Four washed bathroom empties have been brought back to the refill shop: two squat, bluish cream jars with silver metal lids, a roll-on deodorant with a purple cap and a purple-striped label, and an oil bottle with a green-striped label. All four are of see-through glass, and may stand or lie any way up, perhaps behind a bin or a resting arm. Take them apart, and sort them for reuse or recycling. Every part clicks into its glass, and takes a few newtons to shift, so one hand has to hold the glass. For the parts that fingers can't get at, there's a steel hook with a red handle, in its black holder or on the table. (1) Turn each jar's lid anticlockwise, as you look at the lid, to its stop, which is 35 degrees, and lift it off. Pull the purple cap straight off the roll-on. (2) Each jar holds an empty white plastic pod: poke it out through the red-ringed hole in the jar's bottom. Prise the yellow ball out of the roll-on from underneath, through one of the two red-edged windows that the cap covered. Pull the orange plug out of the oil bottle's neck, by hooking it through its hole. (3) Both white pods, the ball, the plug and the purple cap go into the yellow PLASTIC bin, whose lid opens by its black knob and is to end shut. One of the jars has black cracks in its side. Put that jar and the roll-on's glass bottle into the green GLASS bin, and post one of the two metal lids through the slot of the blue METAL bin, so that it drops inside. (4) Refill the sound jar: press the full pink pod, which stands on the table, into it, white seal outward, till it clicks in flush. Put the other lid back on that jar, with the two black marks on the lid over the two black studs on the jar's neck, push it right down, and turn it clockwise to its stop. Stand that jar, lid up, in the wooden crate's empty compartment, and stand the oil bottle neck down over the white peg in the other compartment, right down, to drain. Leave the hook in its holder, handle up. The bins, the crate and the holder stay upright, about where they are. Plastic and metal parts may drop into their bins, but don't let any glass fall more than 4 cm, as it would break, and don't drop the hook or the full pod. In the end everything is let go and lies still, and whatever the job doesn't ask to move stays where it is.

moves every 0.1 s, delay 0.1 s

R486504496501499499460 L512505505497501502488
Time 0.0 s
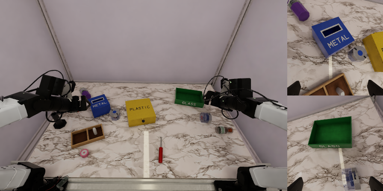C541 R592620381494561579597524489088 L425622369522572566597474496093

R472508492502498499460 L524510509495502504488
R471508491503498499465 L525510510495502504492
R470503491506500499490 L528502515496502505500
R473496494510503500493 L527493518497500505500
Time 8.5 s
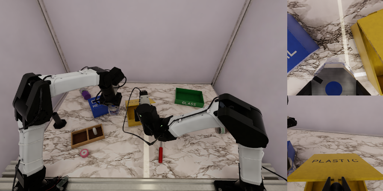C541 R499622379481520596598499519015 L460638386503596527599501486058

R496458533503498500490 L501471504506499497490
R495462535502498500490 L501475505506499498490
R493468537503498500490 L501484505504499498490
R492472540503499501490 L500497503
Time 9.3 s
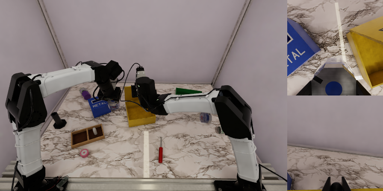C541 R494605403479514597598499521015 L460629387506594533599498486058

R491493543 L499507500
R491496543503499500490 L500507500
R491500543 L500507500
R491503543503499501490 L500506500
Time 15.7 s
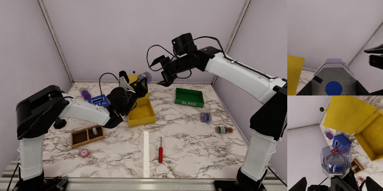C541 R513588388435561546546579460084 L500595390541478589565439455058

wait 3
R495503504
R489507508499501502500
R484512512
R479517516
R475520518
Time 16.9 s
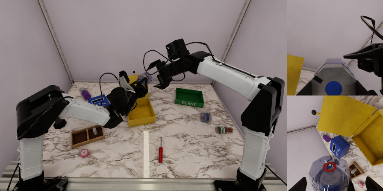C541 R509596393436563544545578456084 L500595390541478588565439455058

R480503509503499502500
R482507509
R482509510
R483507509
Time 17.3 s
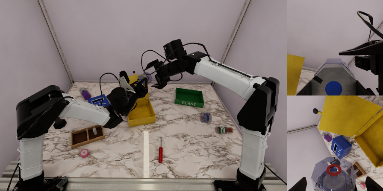C541 R506597394435562544545578456084 L500595390541479589566439455058

R484505507
R485503506
R487500506
R487500506
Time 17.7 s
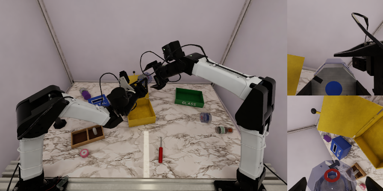C541 R506598394435562544545578457084 L500595390541479589566439455058

R487501505
R488501505
R489503504502500500460
R494502504501501500460
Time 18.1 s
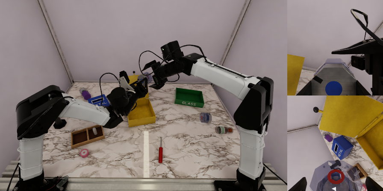C541 R503598395434561544545579458066 L500595390541479589566439455058

R498499503501501500460
R500499502501501500460
R500499502501501500460
R500498502501501500460
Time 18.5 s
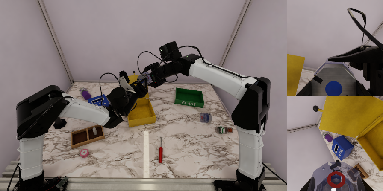C541 R502598395434561544545579458061 L500595390541479589566439455058

R500498502 L500498499497500495490
R500498502 L500499500492500489490
R500499502 L500499500488499484490
R501499501 L500499499485499481490
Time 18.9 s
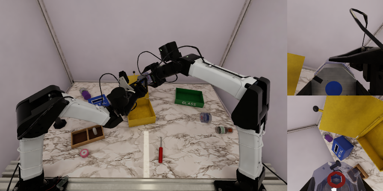C541 R502599396435561545545579458061 L499596391540480589562434458058

L500498498484498480490
L500498497483498479490
L500498498483497479490
L500499498483497479490
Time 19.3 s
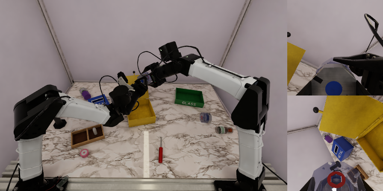C541 R502599396435561545545579458061 L499596391535488593547417471058

L500498497483497479490
L500498497484498480490
L500499497488498485490
L500500497492499491490
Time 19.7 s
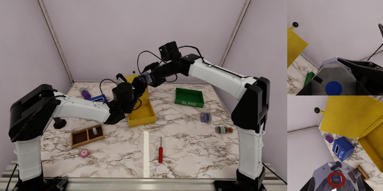C541 R502598396434560546544580458061 L499595391531493595533407483058

R501502498 L501501496496500496490
R501502498 L502501496
R501502498 L502501496
R501502498 L502501496
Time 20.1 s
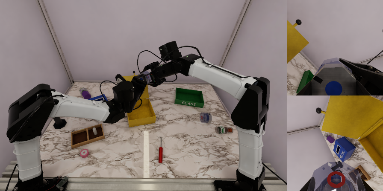C541 R502598396434560546543580459061 L499595391530494595529405485058

R502502498 L502501497
R502502498 L502501497
R502502499 L502501498
R502501499 L502500498
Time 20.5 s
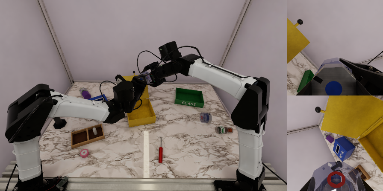C541 R502598396434560545544579458061 L499596391530496595530405486058

L502500499
hold
hold
hold
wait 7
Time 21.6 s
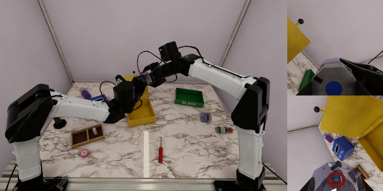C541 R502598396435561545545579458061 L499596391530496595530406486058

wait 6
L500499499
L499498498
L498498496
L496498494
L494498492
L492499489
L489500487
R500503502 L488501485
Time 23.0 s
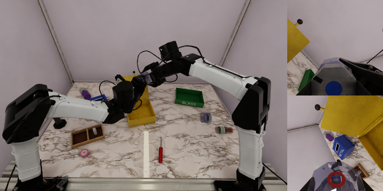C541 R501597394433560544544580459061 L498595389531496595530406486058

R502503504 L487502484
R503503505 L488501485
R503502505 L489502486
R501500504 L486510491498498501490
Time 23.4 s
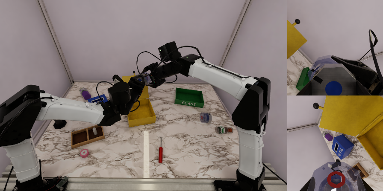C541 R502599394435562544546578458061 L498587383535489593523405480058

R499496503 L482530499494495507490
R498496503 L483543502492494511490
R498496502 L484546503491494511490
R497496502 L484544506492493511490
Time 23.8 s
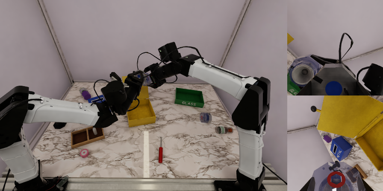C541 R503599395436562545546578457061 L496584380536486592520404478058

R497496502 L485541507492493510490
R497496501 L487540508492493510490
R497496501 L487541508492493510490
R497496501 L487542508492493510490
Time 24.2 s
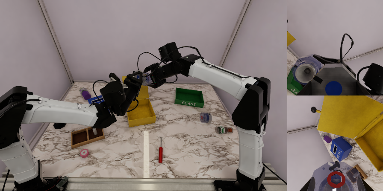C541 R503599395436562545546578457061 L496584379536486592520404478058

R497496501 L487542509492493510490
R497496501 L488538508493493510490
R498497501 L492528507494495508490
R499496500 L496519505496497505490
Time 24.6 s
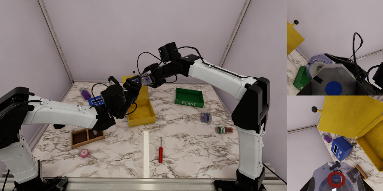C541 R502600395435562545545578458061 L494591380533492594526405483058

R499495500 L498513504497498503490
R500495500 L499509504
R500496500 L500507503
L501505503
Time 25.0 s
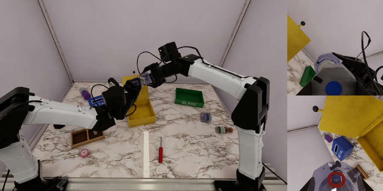C541 R502598395435561545545579458061 L493593380532495595529405485058

L501504503
L500503502
hold
hold
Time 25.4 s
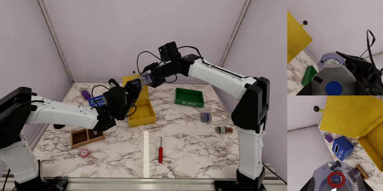C541 R502598395435561545545579458061 L493595380532496595529405486058

L500498500
L500498500
L500498500
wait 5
R513505506498500495490 L494500491497501504490
R526510513496501490490 L488503481493502508490
R536519508494500486490 L483508473489503512490
R543531500491500481490 L482505467488504512490
R540542488489498480490 L486505468488505511490
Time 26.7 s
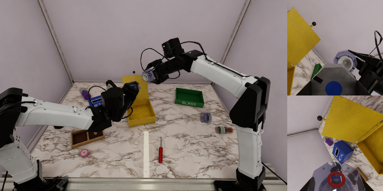C541 R510598400439564546548576457061 L488597377532505595537407493058

R537545477488497479490 L490515468487505513490
R537545472489496479490 L492525468486505515490
R540545468488497478490 L492529468485505517490
R544537465489497479490 L491528468485505516490
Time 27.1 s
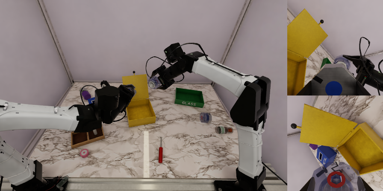C541 R517611396450578537560562450061 L485600369534519592546411501058

R545527464492497481490 L489525469486505516490
R545523462492496481490 L489524469486505515490
R535515469494497485490 L492517475489504511490
R534519470493497485490 L493516475489504511490
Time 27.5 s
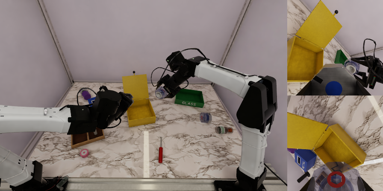C541 R527618389460586531569550448061 L482607363533535588558419510058

R536526467492497484490 L493516475489504511490
R541533462489496482490 L493515472488505511490
R535524467491497484490 L495506477492504507490
R535523468491496485490 L495503477492504507490
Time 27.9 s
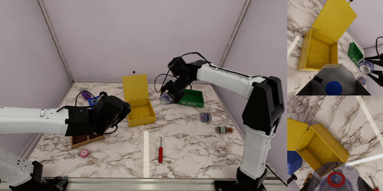C541 R534626382469592524575539447061 L479616356530549582568429517058

R536525467491496484490 L495503477491503507490
R541531461489495482490 L495506474490504509490
R535525467490496485490 L496502479492503507490
R535527467489496484490 L495505478491503508490
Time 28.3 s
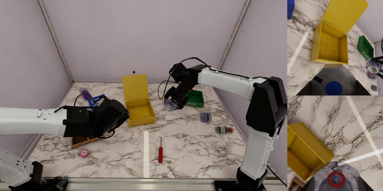C541 R539632377477595519580530448061 L478620352528557577574436521058

R535530467488495484490 L494507477490503509490
R539536463487495482490 L494511474489504511490
R534529466488495484490 L496507479492504508490
R531532470488495484490 L494515476489504511490
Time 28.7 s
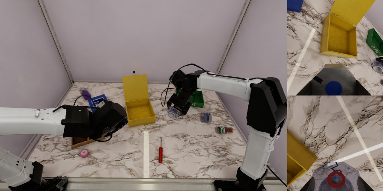C541 R545641372485598511584519448061 L476623347525566571579444525058

R526536473488494484490 L493522473487504514490
R525534474488495485490 L494519476488504513490
R521539477489496487490 L493523472487505515490
R517541481491497489490 L490525470485505517490
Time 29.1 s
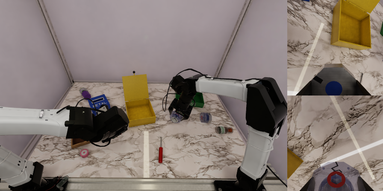C541 R547646370490599508586513450061 L474630341519576563585455528058

R515537483492497490490 L490530467483505519490
R515533483492498491490 L489535465482506520490
R516528481492498491490 L487539467481506521490
R517525479491498491490 L487539468481506521490
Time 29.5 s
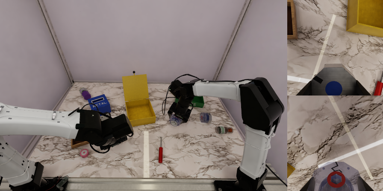C541 R547652370490599508586513451061 L472641334508587549592475529058

R517523478491498490490 L490526476486504516490
R517520479491498490490 L492523481487504514490
R517519479491498490490 L494521485488504513490
R518518478490498490490 L497523489491504510490
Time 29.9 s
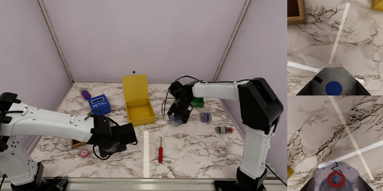C541 R547653371490599509586513451061 L470651329498593537595491530058

R518518477490498490490 L498526491494504508490
R518518477490498490490 L498519493497503505490
R517516478491498491490 L498514495499503503490
R514510481492498492521 L494512494499503504490
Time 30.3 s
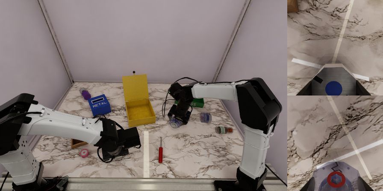C541 R549657368494600505587508451061 L471657328496594533596494529058

R510503487495499495521 L491512492498503506490
R507501491496499496520 L491509492498503506490
R505500494497500498500 L491507492498503506490
R502500496 L491505493499503506490
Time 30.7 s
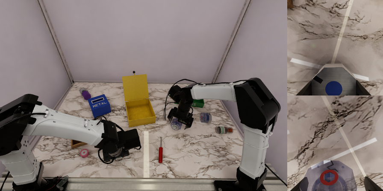C541 R551657366498600502588503452080 L472660328496594532596494529058

R501500498 L490504493499503506490
R500500498 L491503493499503506490
L490503493499503506490
R503486494497500499500 L490503494499503506522
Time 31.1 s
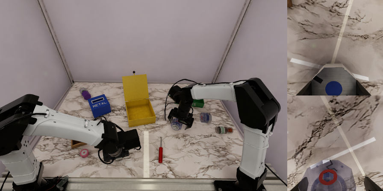C541 R552657366498600501588502452080 L471660328496595532596494528058

R506473489495500497500 L491502496499502505522
R505472490496500498500 L492502496499501505520
R499462501501500501500 L494501498499501503500
R495455510506501504500 L497500499
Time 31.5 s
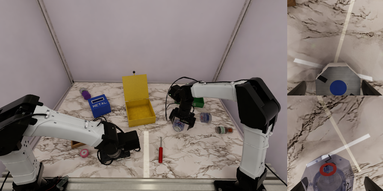C541 R554654362503600494587495452080 L469661326493595531596499527078

R494458513507501505500
R495458512508495505514 L501499501
R498462508506490504514 L501499501
R503464508505483503509 L501499501
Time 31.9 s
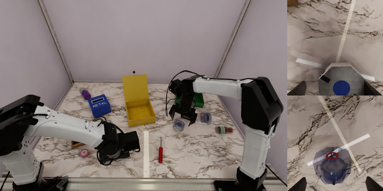C541 R553646364502600496589497454093 L469661326492595531597499526078

R506463511505478504500 L501499501
R511465512506475504500 L498491497500499501500
R514467513506473504500 L495482493500498503500
R515470513506472504500 L500474491500499501500
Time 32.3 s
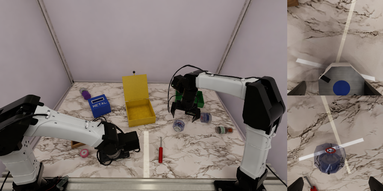C541 R556640365502600495596497474094 L468661326490595531597502526078

R514472514506471504500 L509467492501499497500
R515474515506471504500 L513469497502499494500
R516475515506470504500 L511476500502498494500
R516477516507470504500 L507484501502498495500
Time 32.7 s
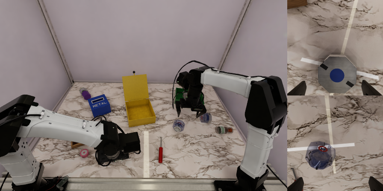C541 R562637366502600494600498499094 L468656323490595531597503524078

R517477517507470504500 L506488501502497496500
R517478517508470504500 L508488502502498495500
R517478518508470504500 L508488502502498495500
R518480518508470504500 L508488502502498495500
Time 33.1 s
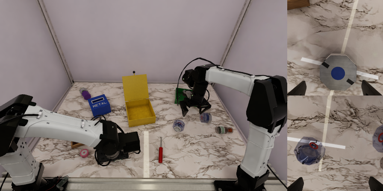C541 R568636369502600493597500526094 L468655323489595531597503525078

R517481518508470504500 L507490502501499496500
R517481518508470504500 L504495502
R517482518508470504500
R517483518508470504500
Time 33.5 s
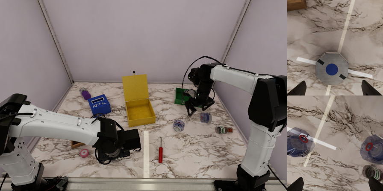C541 R574635371502600493586502550094 L470652323493595531597498526078

R518484518508470503500
R518486518508470503500
R518487519508470503500
R517489519507470503500
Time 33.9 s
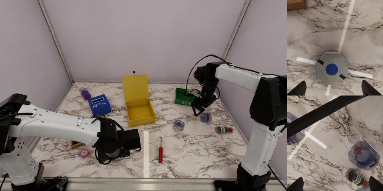C541 R582635373502600494568503574094 L470652323493595531597498526078

R517490520507470503500
R516493520507470503500
R516496519506470503500
R515501519506470502500
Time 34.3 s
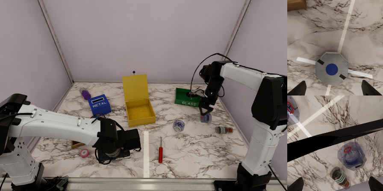C541 R587634375502600495549504587094 L470652323493595531597498526078

R514505520506470502500
R512509521506472502500
R509513519505475502500
R507514517505478502500
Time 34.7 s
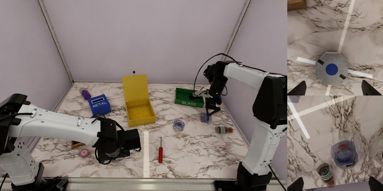C541 R592635377502600496522503597094 L470652323493595531597498526078

R504512514505484502500
R502511513504488502500
R502511513504491502500
R501512512504492502500
